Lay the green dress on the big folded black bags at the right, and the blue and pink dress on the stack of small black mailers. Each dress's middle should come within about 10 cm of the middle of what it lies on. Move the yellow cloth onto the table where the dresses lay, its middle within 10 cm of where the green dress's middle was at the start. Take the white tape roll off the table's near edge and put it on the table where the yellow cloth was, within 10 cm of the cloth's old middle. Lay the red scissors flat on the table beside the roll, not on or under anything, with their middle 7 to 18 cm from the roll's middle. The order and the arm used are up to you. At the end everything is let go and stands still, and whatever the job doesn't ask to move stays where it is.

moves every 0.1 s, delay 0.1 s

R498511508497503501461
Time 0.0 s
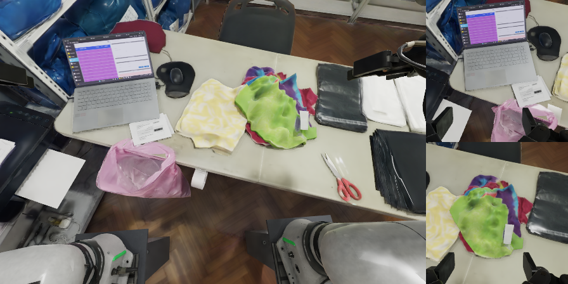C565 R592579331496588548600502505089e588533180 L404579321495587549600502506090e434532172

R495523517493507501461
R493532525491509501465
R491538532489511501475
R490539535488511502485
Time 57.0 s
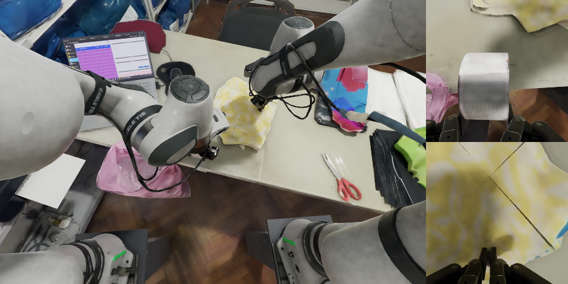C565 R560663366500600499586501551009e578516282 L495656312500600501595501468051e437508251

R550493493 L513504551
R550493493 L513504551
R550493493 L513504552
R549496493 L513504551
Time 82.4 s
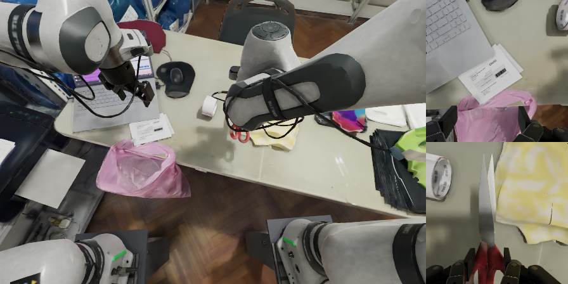C565 R532649342501600503599500489042e574507260 L446629346500600500596500470081e430505242

R467548507497507502490
R476556505497503502490
R483557504498502503490
R487549503498501503490
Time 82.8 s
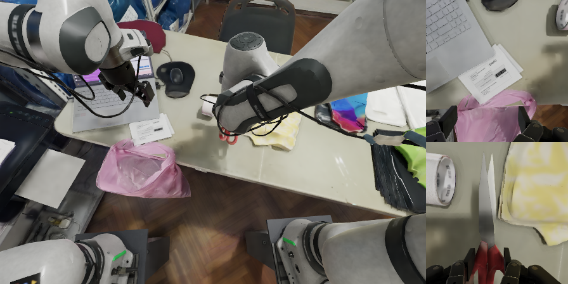C565 R525659343502600501598498481042e571511271 L446629346500600500596500470081e430505242

R489543503499501503490
R490536503500500503490
R490531502
R490528500
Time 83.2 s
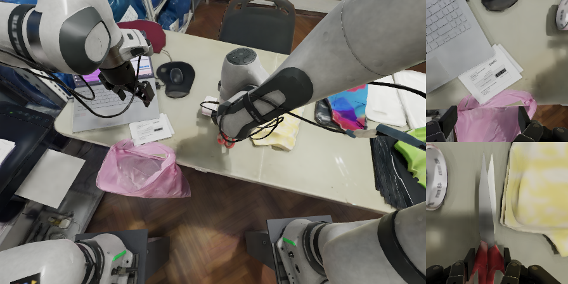C565 R525669344502600500598498481042e569516280 L446629346500600500596500470081e430505242

R490525500
R491522500
R491521500
R491521499
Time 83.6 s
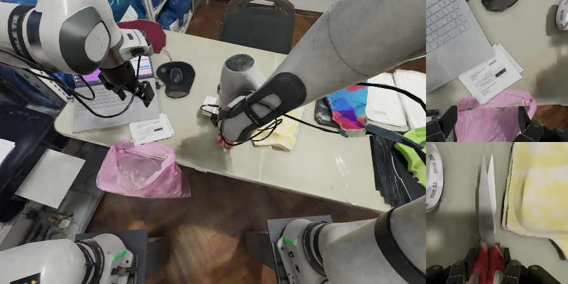C565 R524673344502600500598498481042e568518284 L446629346500600500596500470081e430505242

R492521499
R492521498
R492518498
R492515499
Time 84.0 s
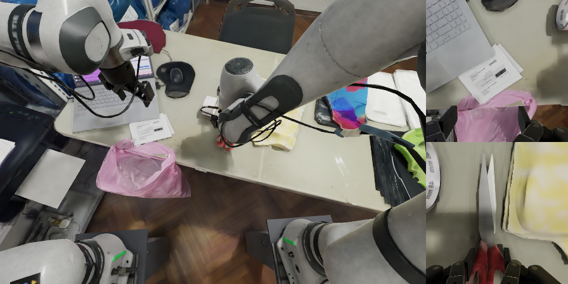C565 R524676344502600501598498481042e567519286 L446629346500600500596500470081e430505242

R492512499500501503520
R492511499500501503520
R492511498500500503520
R492511497500500503513
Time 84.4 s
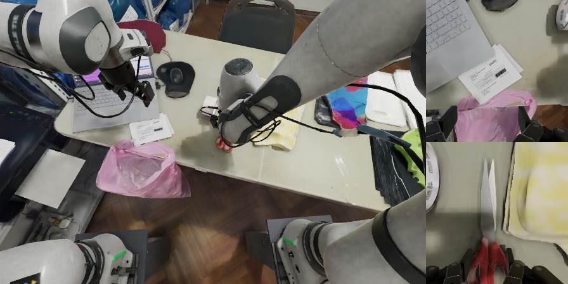C565 R524676344501600501598499481053e567520287 L446629346500600500596500470081e430505242

R494511497
R496509497
R498505498
hold
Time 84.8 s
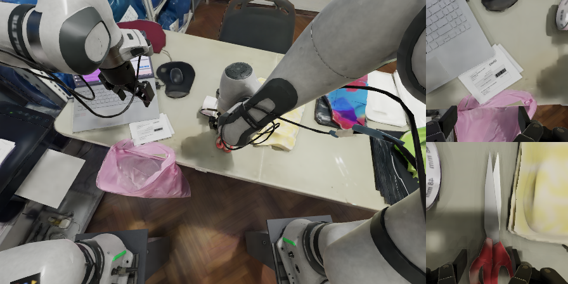C565 R522679344499600501598501481062e567521288 L446629346500600500596500470081e430505242

R499498501
R500497501
R500497501
R501498500
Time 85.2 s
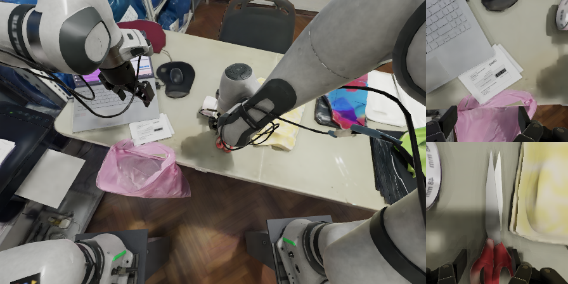C565 R522679344499600501598501481062e566522289 L446629346500600500596500470081e430505242

R501498499
R501498499
R501498499
R501498499
R501498499
R501498499
R501498499
R501498499
R501499499
R501499498
R501500498
R501500498
R501500498
R503476496
R504453495
R509432491500499499527
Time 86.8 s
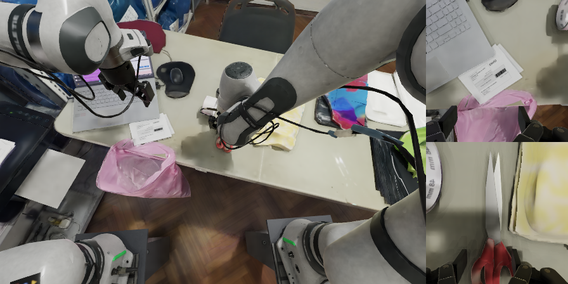C565 R522677344499600500598501479062e567520286 L446629346500600500596500470081e430505242

R516420488500498499527
R524418483501498499524
R530420479501498499514
R525445483502498499505
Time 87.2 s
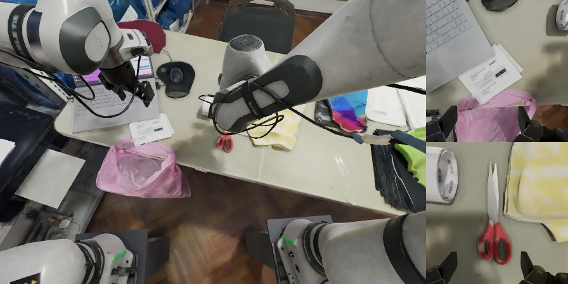C565 R523656341499600499598501479087e571511270 L446629346500600500596500470081e430505242

R519468489
R512488494
R507500498
R504504502
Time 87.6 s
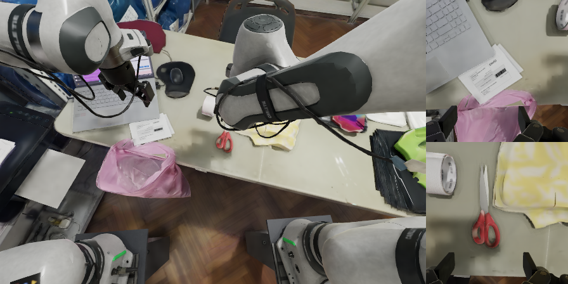C565 R528644337500600501598500479089e573506254 L446629346500600500596500470081e430505242

R502503504
R501502505
R499502504
R498502504
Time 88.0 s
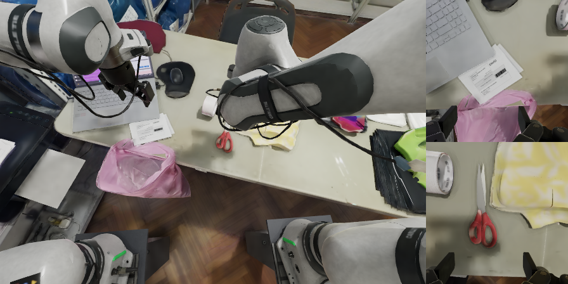C565 R530645337500600500598500480089e573506253 L446629346500600500596500470081e430505242

R497502503
R496501503
R496500504
R497500504
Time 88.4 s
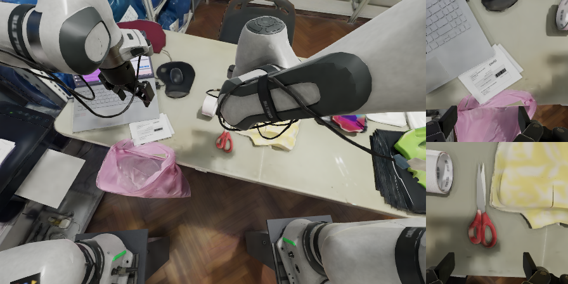C565 R529645337500600500598500481089e573506254 L446629346500600500596500470081e430505242

R498500503
hold
hold
hold
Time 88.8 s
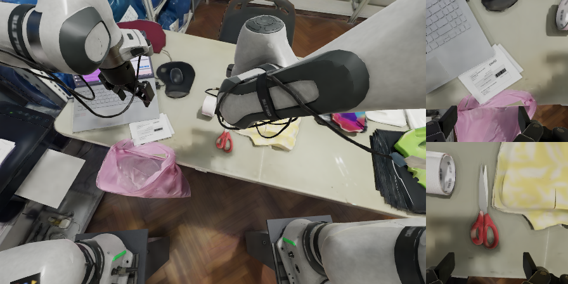C565 R529645338500600500598500481089e573506255 L446629346500600500596500470081e430505242

hold
hold
hold
hold
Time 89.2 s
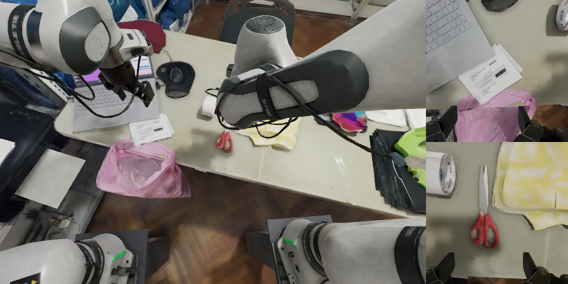C565 R529645338500600500598501481089e573506255 L446629346500600500596500470081e430505242

hold
hold
hold
hold
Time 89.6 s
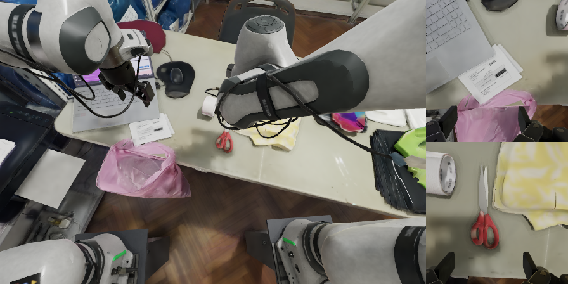C565 R529645338500600500598501481089e573506255 L446629346500600500596500470081e430505242

hold
hold
hold
hold
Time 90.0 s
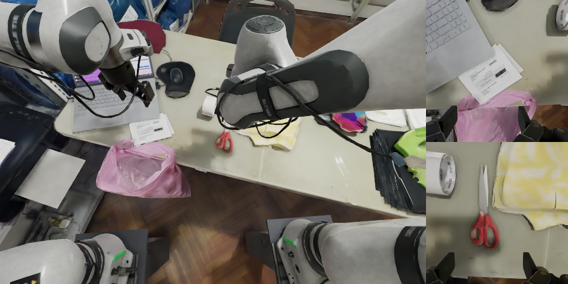C565 R529645338500600500598501481089e573506255 L446629346500600500596500470081e430505242

done
